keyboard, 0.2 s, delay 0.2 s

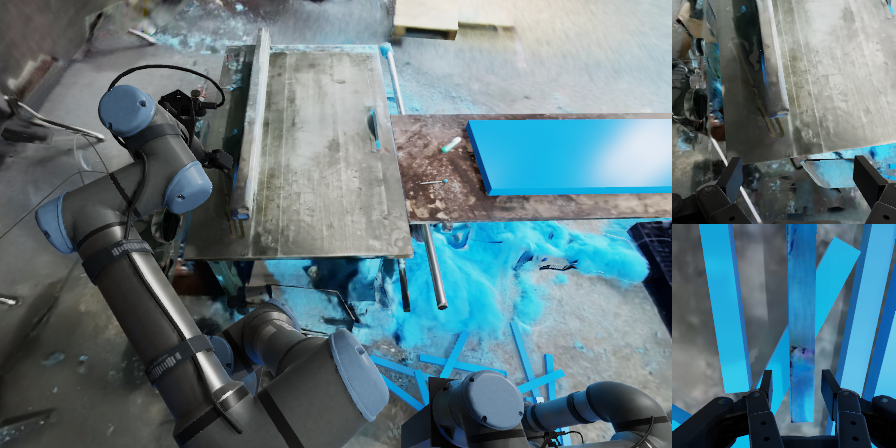R 772 1655 69, 0 100 7, 99 -1 11, 43. L -276 644 585, 7 89 46, 100 -2 -10, 88. Camera 1732, 2 83 56, 100 -2 0

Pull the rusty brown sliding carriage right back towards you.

R> r32 w1 x1
